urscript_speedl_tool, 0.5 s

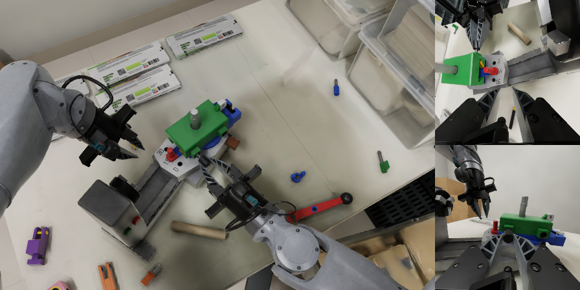R -24 702 318, -67 1 75, 74 -10 66, 17. L -170 697 347, 50 87 4, -67 41 -62, 20. Camera 809, 0 89 46, 100 0 0

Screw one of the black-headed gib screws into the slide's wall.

speedl(in_tool([0.001, -0.001, 0.001, 0.00, 0.00, 1.18]), a=5) # right
rq_move(255) # right
speedl(in_tool([0.000, 0.000, 0.000, 0.00, 0.00, 0.00]), a=5) # left
rq_move(190) # left
